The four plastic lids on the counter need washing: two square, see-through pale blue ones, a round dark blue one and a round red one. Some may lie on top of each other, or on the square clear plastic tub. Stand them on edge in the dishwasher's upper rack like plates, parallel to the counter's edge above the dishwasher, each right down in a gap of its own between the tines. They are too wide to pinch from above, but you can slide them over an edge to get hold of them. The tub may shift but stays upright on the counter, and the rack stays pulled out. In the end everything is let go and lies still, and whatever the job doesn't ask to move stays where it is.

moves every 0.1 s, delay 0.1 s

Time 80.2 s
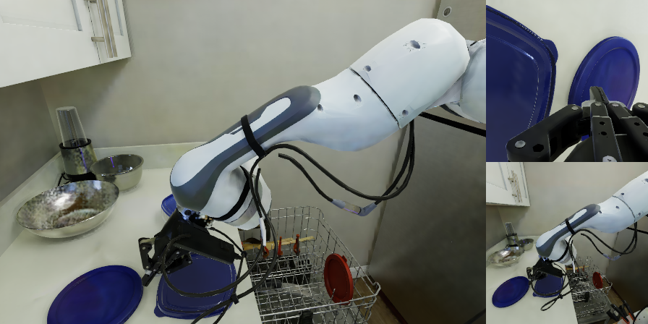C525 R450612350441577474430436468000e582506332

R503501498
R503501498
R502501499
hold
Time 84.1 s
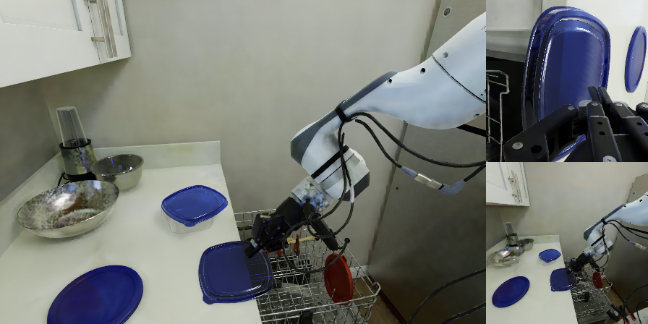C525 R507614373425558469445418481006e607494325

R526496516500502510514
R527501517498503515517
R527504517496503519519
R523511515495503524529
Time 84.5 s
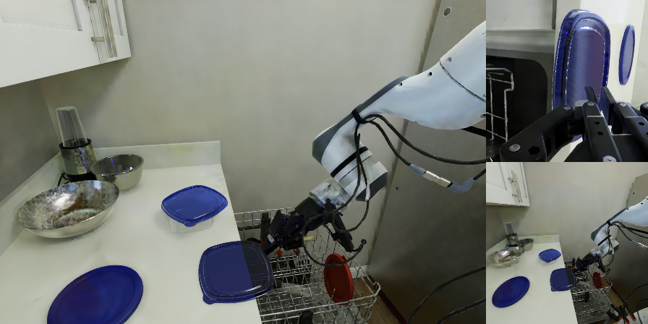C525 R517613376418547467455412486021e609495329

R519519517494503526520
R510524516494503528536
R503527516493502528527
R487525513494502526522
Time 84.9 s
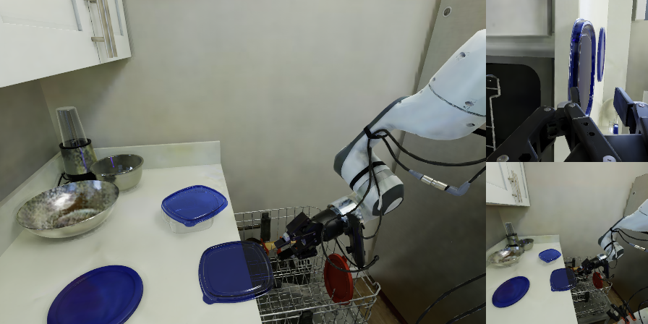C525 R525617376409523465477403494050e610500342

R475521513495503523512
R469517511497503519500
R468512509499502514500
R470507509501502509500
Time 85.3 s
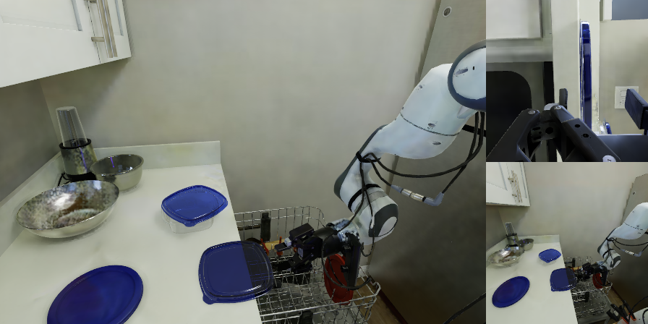C525 R521622375407504464495400502062e607508357

R473504509502502505500
R476501509502503504500
R479501508503503503500
R480503507503503502500
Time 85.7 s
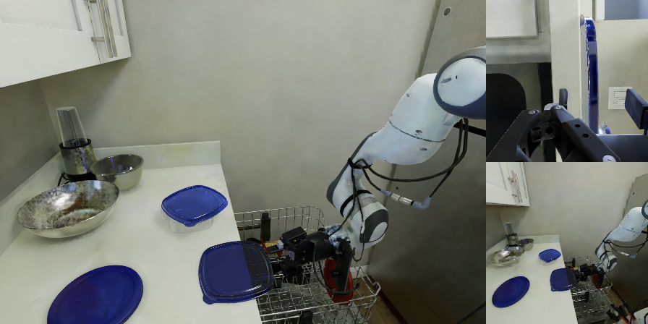C525 R516622375407501464498400503062e606511360

R481504507503503502500
R481505507503503501500
R483506508503503501500
R486507509503503501500
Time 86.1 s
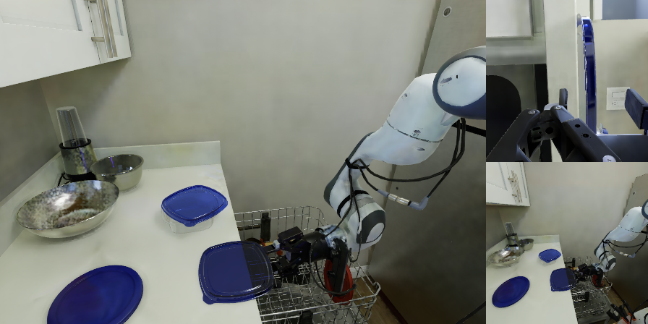C525 R514621374407500464499400503062e605511360

R488508510503503501500
R489508511503503500500
R489508511503503500500
R489508511503503500500
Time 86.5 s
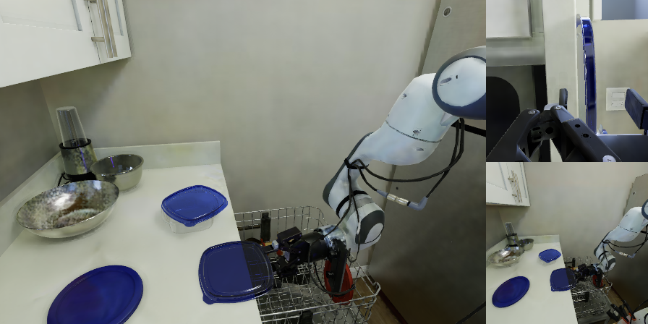C525 R513621374406500465499400502062e604512360

R490507508503502501500
R493505505
R497504503
R500502502
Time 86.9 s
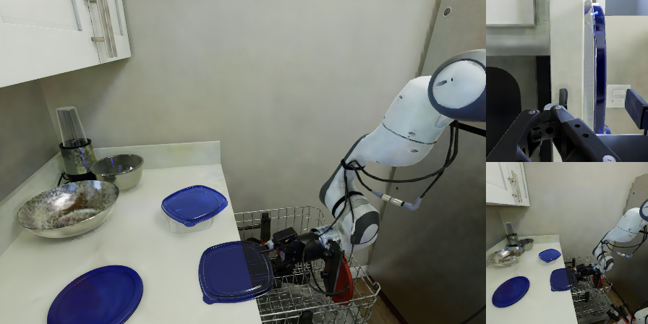C525 R510623376406500466500400500062e604513361

R501500501
R502498501
R502497500
R502497500
R502497500
R502497499
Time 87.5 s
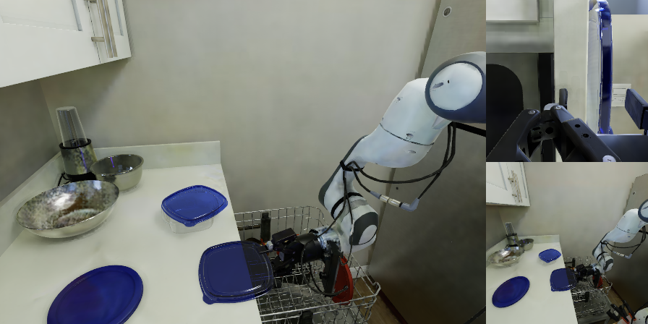C525 R510623377406500467500400500062e604514362

R501498499
R501498498
R501498498
R501498498
R501498498
R501498498
R501499498
R501499498
hold
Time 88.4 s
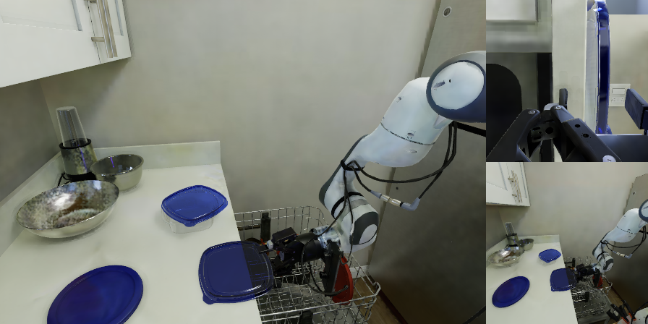C525 R510623376406500466500400500062e604513362

hold
hold
hold
hold
R500500501499500499460
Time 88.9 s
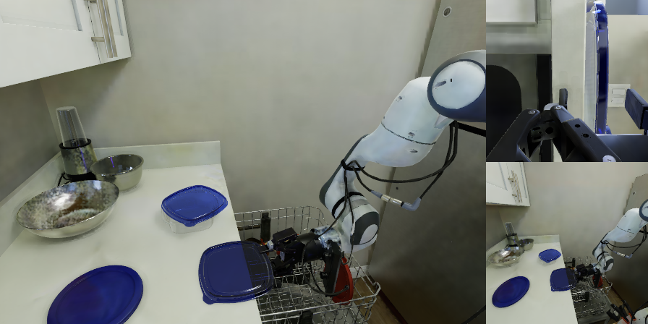C525 R510623376406500466500400500062e604513362

R500500501499500499460
R500500501499500499460
R500500501500500500460
R500501500500500500461
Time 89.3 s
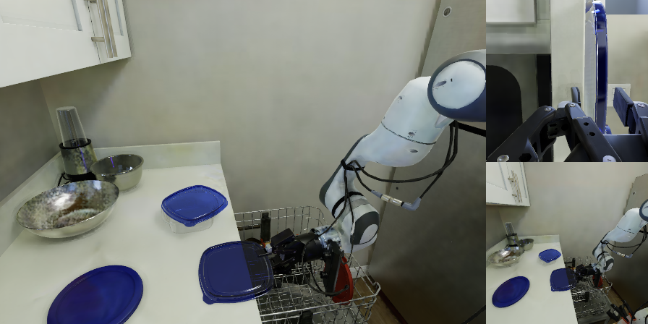C525 R510623376406500466500400500030e604513362

R500501500500500500470
R500501500500500500480
R500501500500500500489
R500501500500500500489
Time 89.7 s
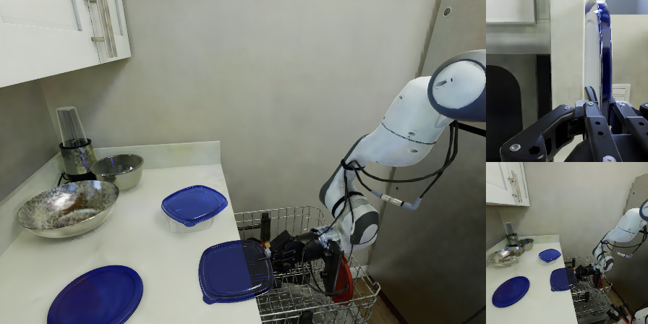C525 R510623376406500466500400500012e605512360

R500501500500500500489
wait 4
R507488502
R513475504500500498490
R527473509501500496490
R539473511501499494490
R548478512502499492490
R538484508501499494490
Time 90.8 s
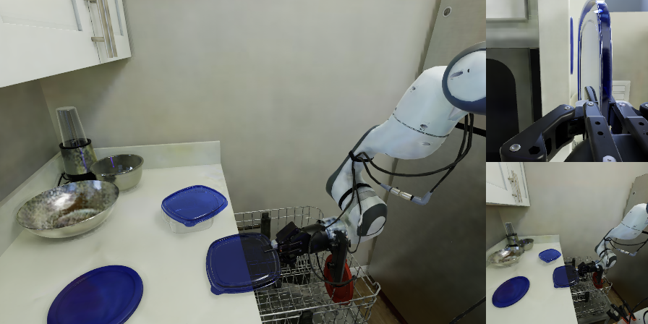C525 R518617381406505467495400500012e608508356

R537487507501499494490
R538489506501498493490
R543489508501498492490
R534490507501499494490
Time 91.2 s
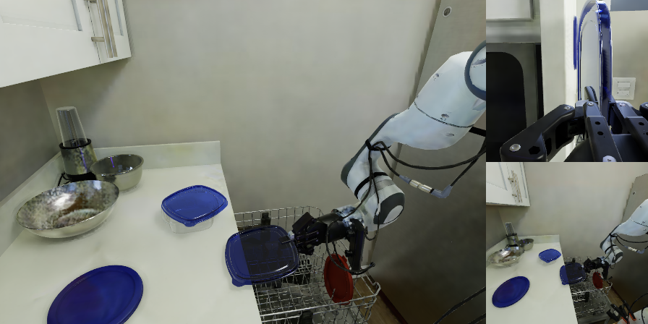C525 R529615384406511467488401498012e612503350

R536490509502499493490
R538491509502498491490
R543492512502498489490
R539496518503499484490
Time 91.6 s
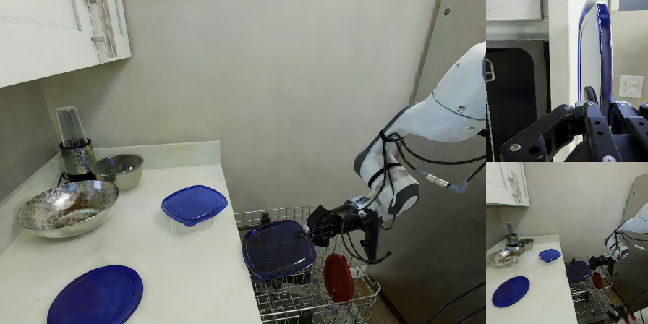C525 R540613388407519467481402497012e615500346

R534501523504499479490
R525505526504498476490
R519507527505498474490
R516509528505498473490
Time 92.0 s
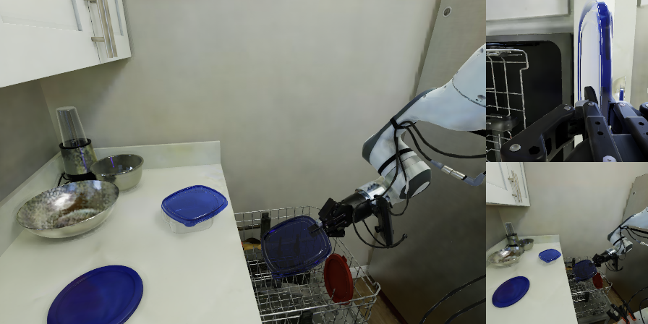C525 R550615396414540469460409494012e617497340

R514511527505498473490
R513511527504498473490
R512512528504498473490
R513512528504498473490
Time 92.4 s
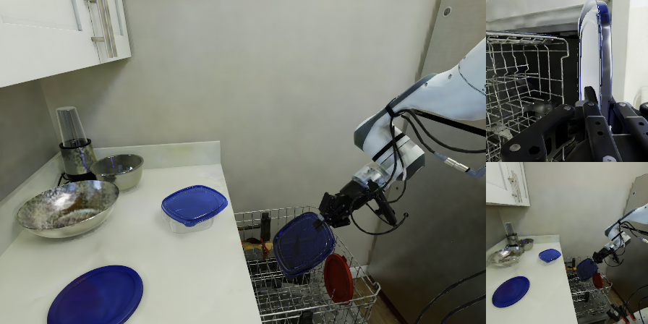C525 R555618404428563472437423489012e616496336

R513513529504498473490
R513513529504498473490
R513514529504498473490
R513516530504498474490
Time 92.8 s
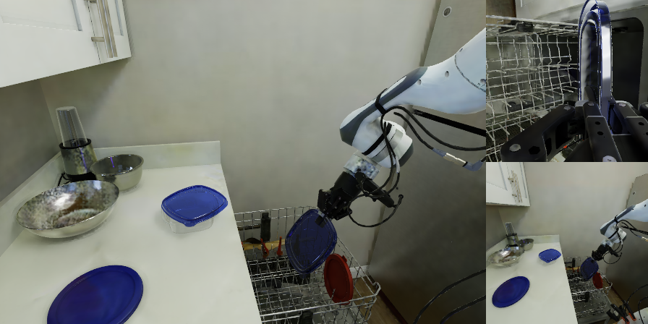C525 R560621413448582476418444486012e615496335

R513519530503498474490
R513529531503498474490
R513538531503498473490
R510548527502499476490
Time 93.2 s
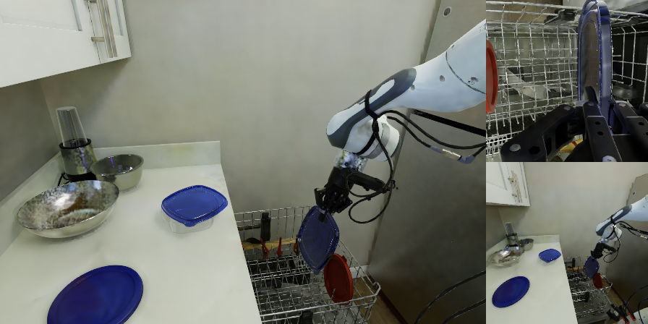C525 R566625421472594481407469483012e612497338

R508555523501499479490
R507556519500499483490
R507545515500498487490
R506539513500498490490
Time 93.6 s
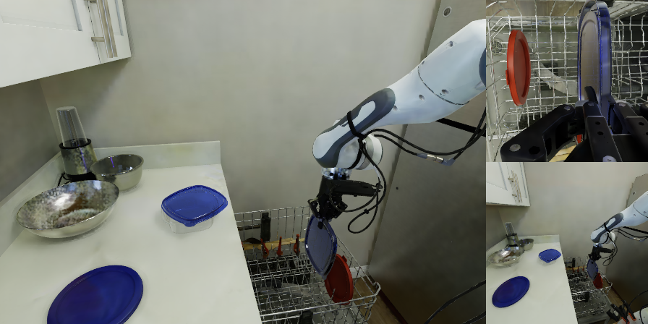C525 R567638425489598484402486483012e608501346

R506534511500498491490
R505530509500498492490
R505528507499498492490
R504526506499498493490
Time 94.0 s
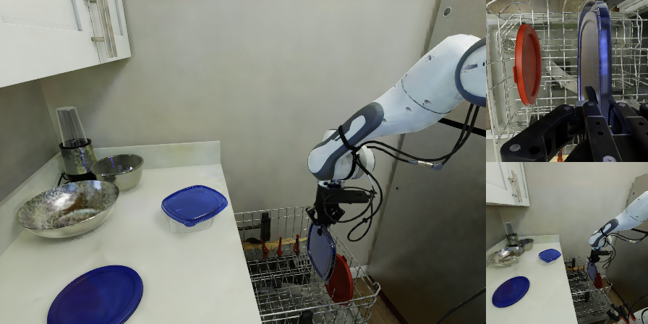C525 R569645427495599485402492483012e606505351

R504523506499498494490
R504522506499498494490
R504520505499498495490
R504520505499498495490
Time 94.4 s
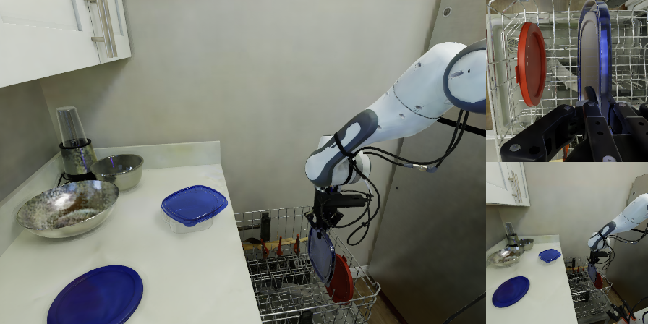C525 R569649428498599485402496483012e604507354

R504520504499498495490
R504517504499498495490
R503514503499498496490
R503512503499498496490
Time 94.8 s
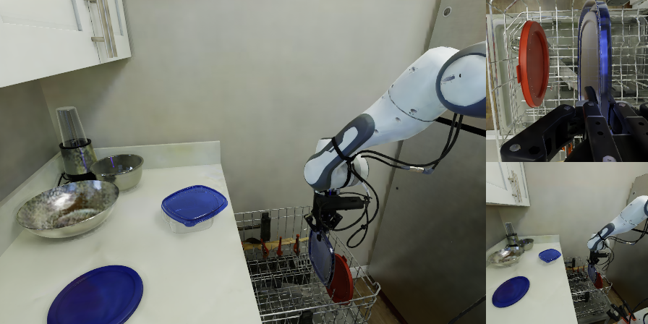C525 R569651429500599485401497483012e603508355

R503510502499498497490
R503510502499498497490
R503510502499498497490
R502509501499498497490
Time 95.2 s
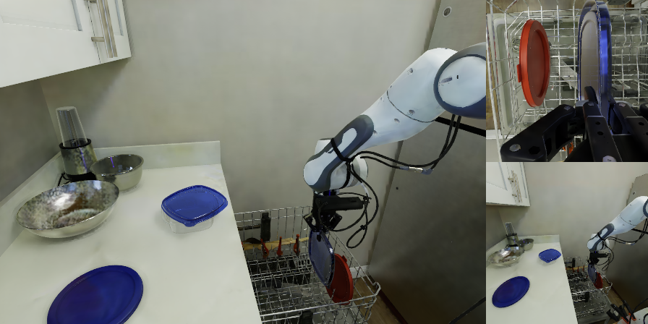C525 R570652429501599485401499483012e602509356

R501507501
R501504500
hold
R501498499
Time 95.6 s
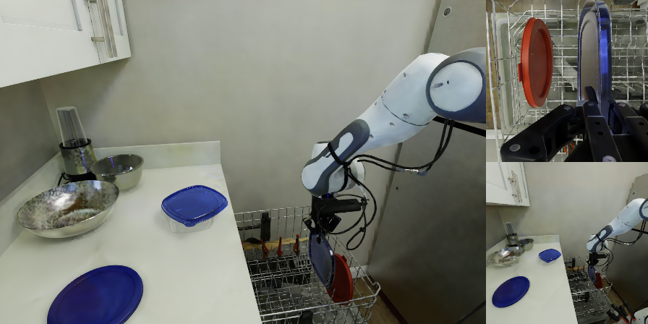C525 R570655430503599485402500482012e601510357

R501497499
R501497498
R501497497
R501497497
R501497498
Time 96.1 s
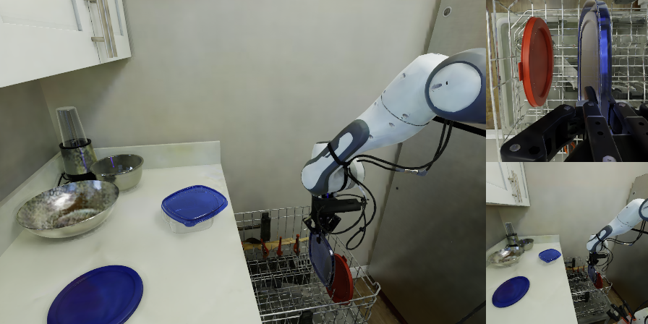C525 R570655430503599485402501482012e601511357

R500497498
R500497499
R500498499
R500498499
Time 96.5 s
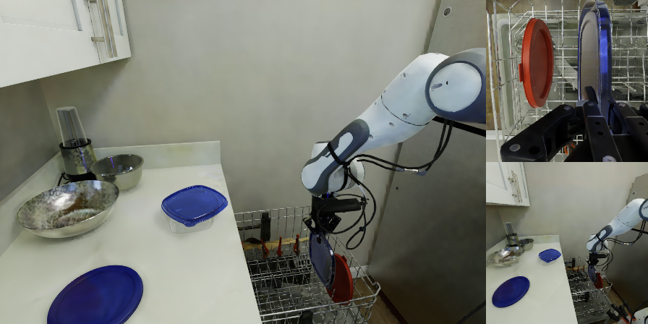C525 R570654429503599484402501482012e601510357

hold
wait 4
R497513498
R493525497
R493539498
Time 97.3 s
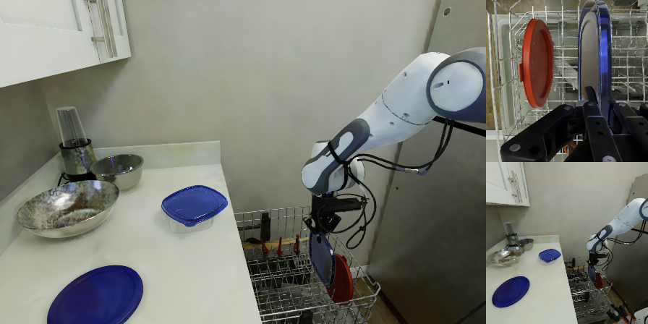C525 R570655429504599484402501482012e601511358

R493551501
R494551504
R494552506
R493548508
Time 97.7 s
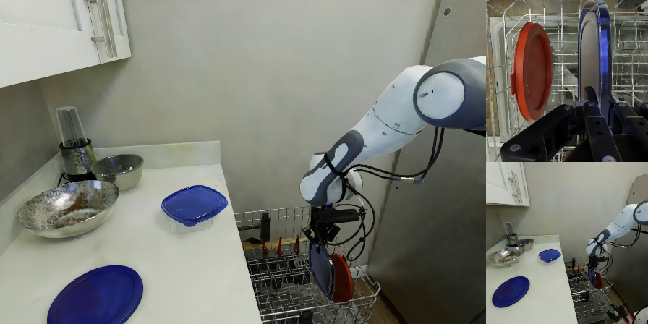C525 R570666426505598483402501481012e599516362

R492543510
R492534510
R492530510
R493526510
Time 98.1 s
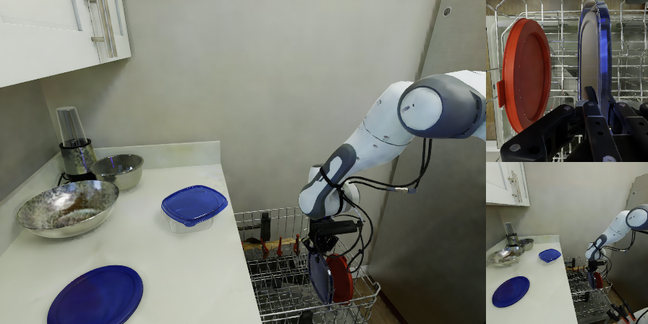C525 R570675427505598483402502481012e597521367

R493524509
R493523508
R493522508
R493521508
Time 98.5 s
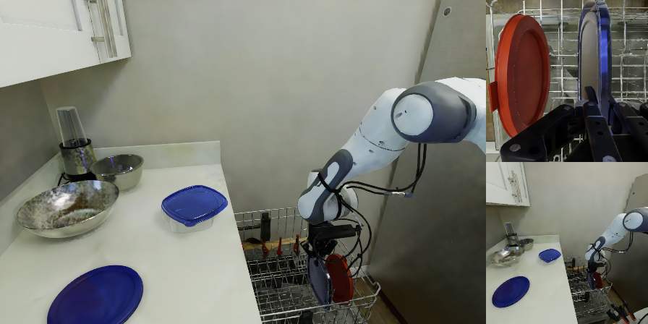C525 R570679427505598483402502481012e596524369

R494520508
R494520508
R494518507
R494515507
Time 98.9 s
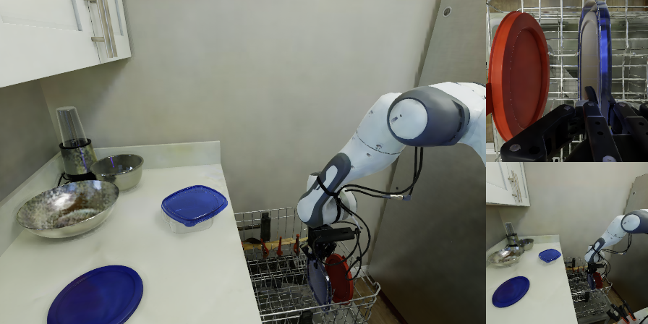C525 R570682427505598483402502481012e595526370

R494512507
R494511507
R494511506
R495510505
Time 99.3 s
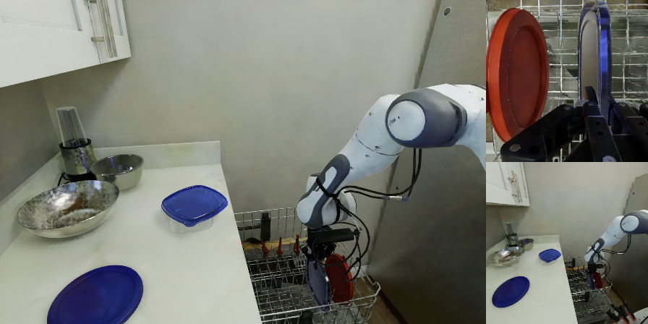C525 R569682428505599484402501481012e595527371

R496509503
R497508500
R497508500
R497504500500500501523
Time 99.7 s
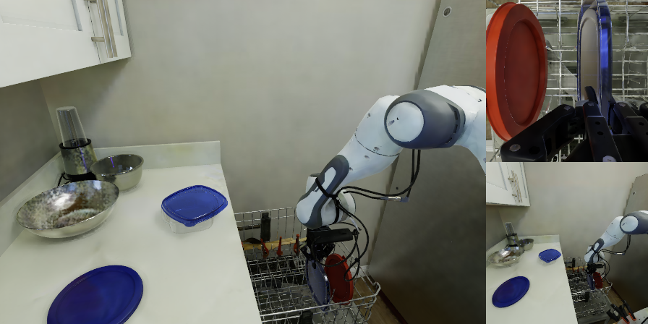C525 R569683429504599484402501481012e595527371

R497501500500500501523
R497477500500500501523
R498453500500500501514
R492433493500500503500
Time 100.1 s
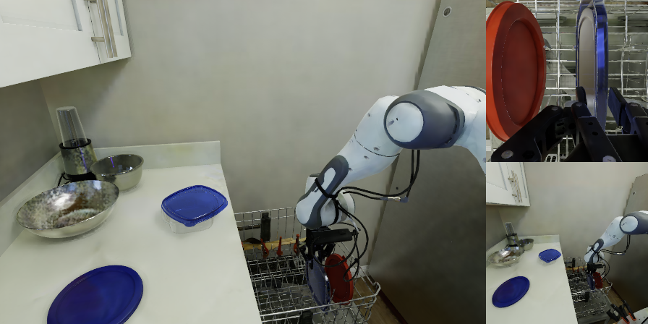C525 R568681430504599485402501481035e595525369

R487418482498500505500
R490434477498500504493
R485438465497500506493
R480443456497500508494
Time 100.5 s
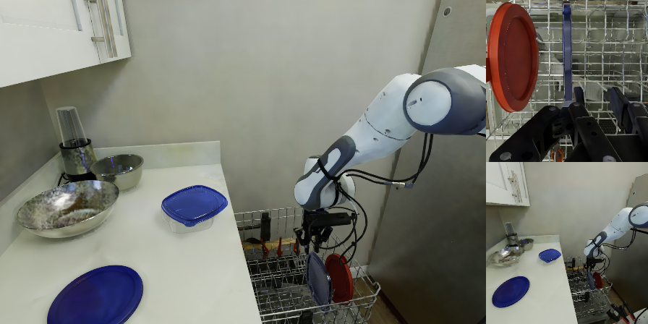C525 R562663429500599487402497480027e598516362

R473441450496500509495
R470436447497498510495
R470432447497498511492
R471431447497497511500
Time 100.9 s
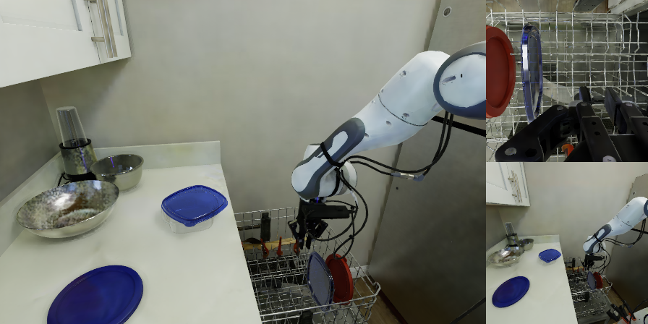C525 R550649418491598485403488481022e601507351

R473431447497497511491
R474433448498497511495
R473434448498498511491
R472436449498498511500
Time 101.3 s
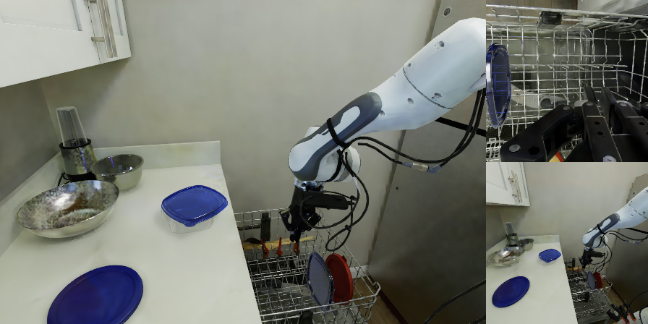C525 R539631406480597483405477480013e605499338

R468440449499498511493
R464443449499497511500
R464454453499497510494
R466463457499497509500
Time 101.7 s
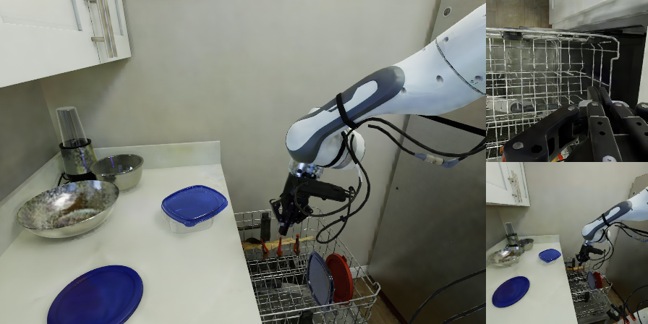C525 R526615395471594482408467479005e608494326

R468470462498498508500
R480480472498499506500
R478484475498499505500
R473486476498499505500
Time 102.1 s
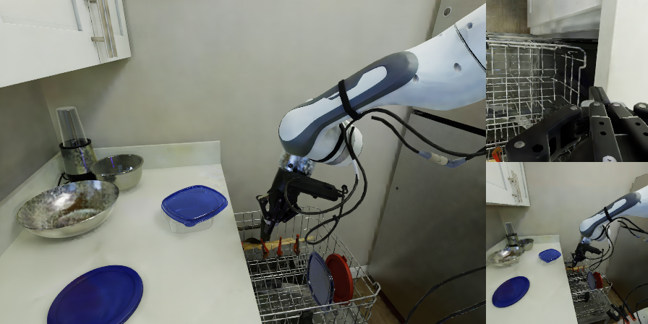C525 R517609387465592481411461477002e609493321

R465485474499500506498
R470486479499500505498
R466489481499501505498
R463492483499501505498
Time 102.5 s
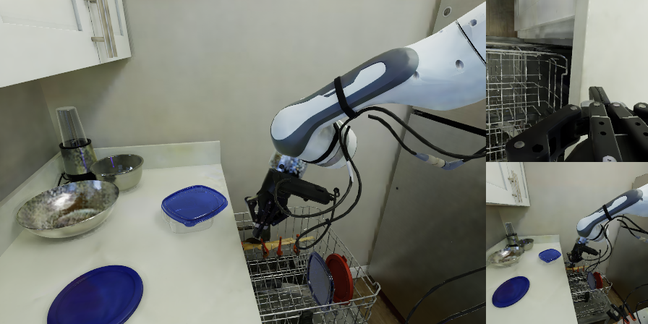C525 R508607380462590479413458476002e608493320

R456495482499501506498
R464497486499501505498
R462500486499501505498
R459500487499501505498
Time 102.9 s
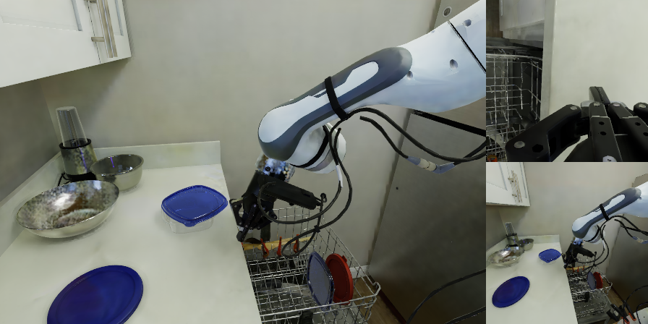C525 R498606375459589479415454475002e605494321

R454500485499501505498
R462500488498501504498
R460501487498501505498
R458501488498501505498
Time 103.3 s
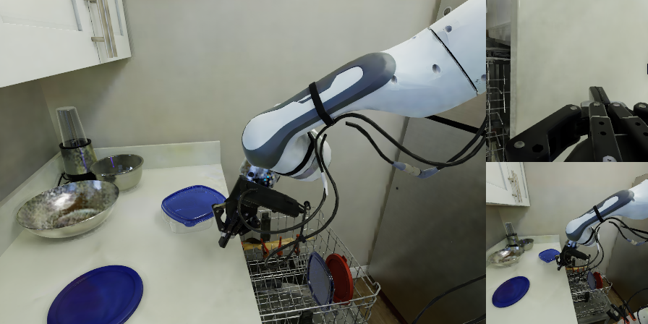C525 R487607371456587479416451475002e601496324

R453501486498501506498
R462500488498501504498
R460500487498501505498
R458500487498501505498
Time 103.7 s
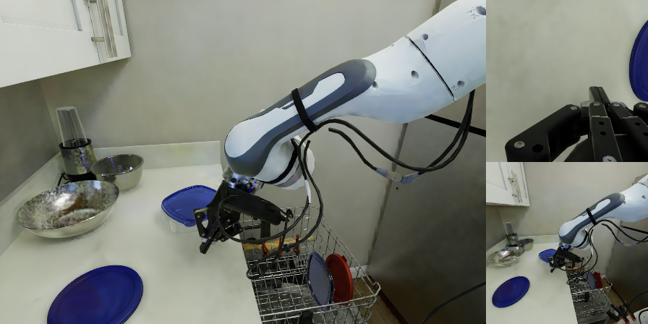C525 R476607367452585478418448475002e596498328

R453500485499501505498
R462500488499501504498
R460501488499500504498
R459502488499500504498
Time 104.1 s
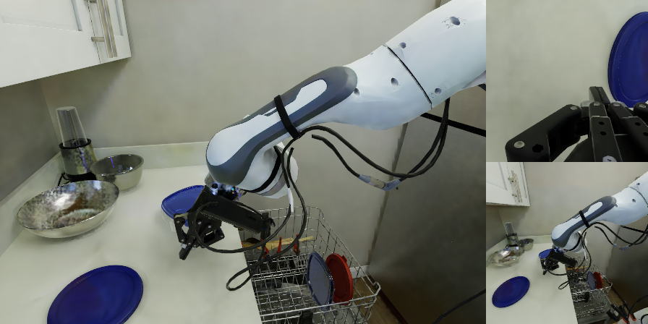C525 R465608363449583478420444476002e591501331

R454502487499500504498
R463502490499500503498
R461502489500500503498
R459502490500500504498
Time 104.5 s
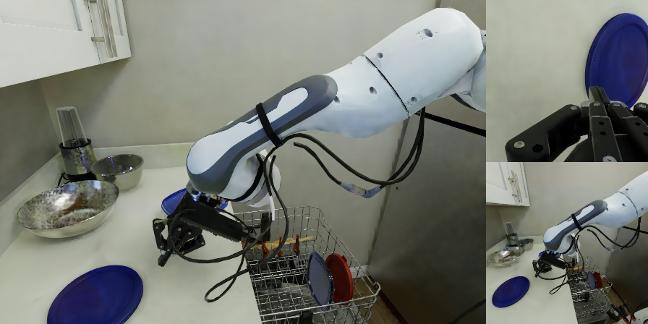C525 R454608359446581476423441476002e585505334

R453502488500500504498
R462502490500500503498
R460503489500500503498
R458503489500500503498
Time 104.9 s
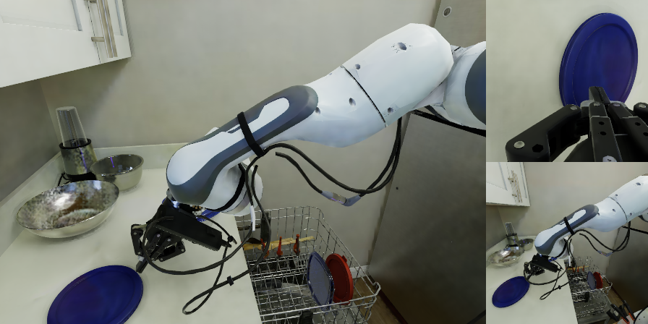C525 R443609354443579476425438476002e579509336

R453502488500500504498
R462502491501500503498
R461503491501500503498
R459504492501500503498
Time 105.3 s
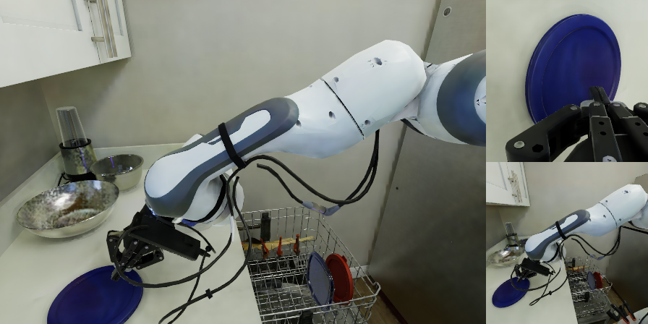C525 R432609350440576475427435476002e573515338

R453503490501500504498
R462503493501500503498
R460504492501500503498
R457504491501500503498
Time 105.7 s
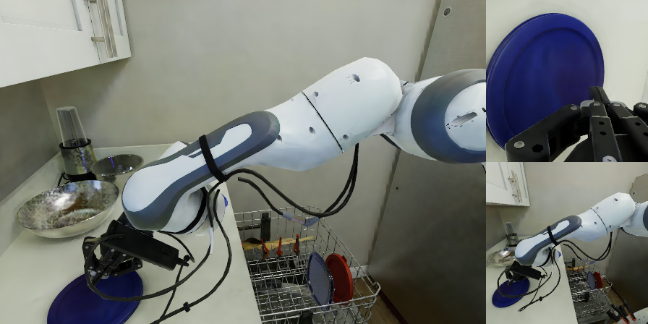C525 R421610346438574474430433476002e566521338

R454503491501500504498
R461503492501500503498
R464504493501500503498
R468503496
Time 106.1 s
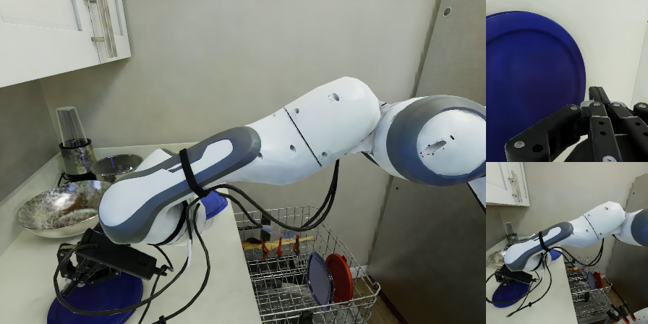C525 R411611342436572474432431476002e560528337

R471502497501501502498
R474501497
R479501497501500501498
R482501497
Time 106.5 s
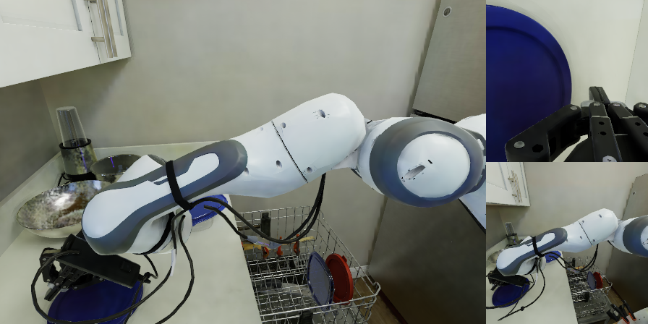C525 R404611340434570474434429477002e556534335

R485501498
R487501498501499500498
R488501497
R489502497
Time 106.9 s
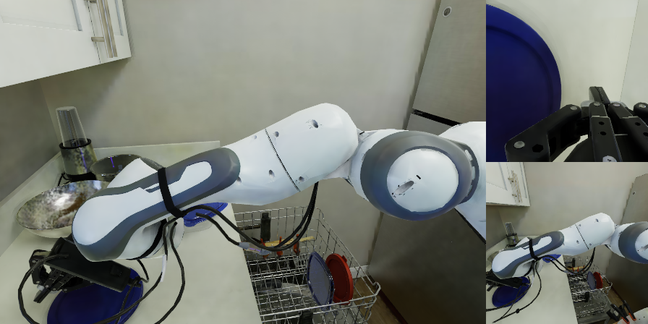C525 R400611339432569474435428477002e554537334

R492501498
R495501499
R497501499
hold
